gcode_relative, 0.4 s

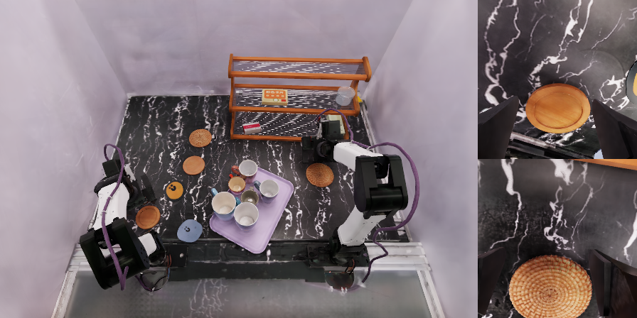R 376 -288 27, 55 2 -83, 3 -100 -1, 90. L 172 389 39, 28 15 -95, 48 -88 1, 86. Camera -185 0 942, 52 3 -85, 0 -100 -3

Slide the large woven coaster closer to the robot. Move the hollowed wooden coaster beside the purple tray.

T1 G91 G1 X-0.7 Y0.0 Z-9.1
T2 G91 G1 X-0.3 Y-0.2 Z-7.9 A0.0 B0.0 C0.0 S85.5
